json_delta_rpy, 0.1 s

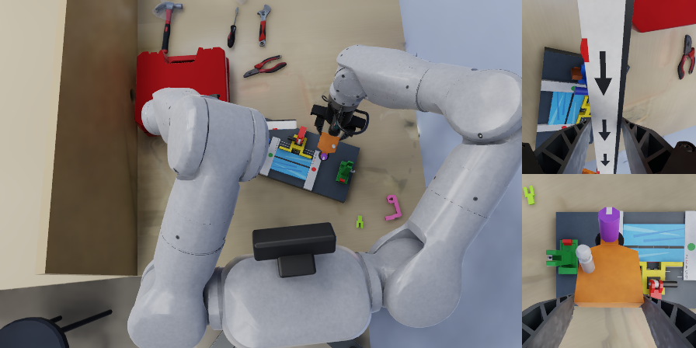R 389 -189 180, -16 6 -99, 43 90 -1, 52. L 431 76 212, 24 -50 -83, 95 -6 31, 26. Camera 22 50 1057, 30 -3 -95, -10 -99 0

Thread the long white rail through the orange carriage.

{"right": {"grip": 0.13}, "left": {"position": {"x": 3.5, "y": -9.1, "z": -6.1}, "rotation": {"roll": -0.2, "pitch": -2.0, "yaw": -3.5}, "grip": 0.00}}
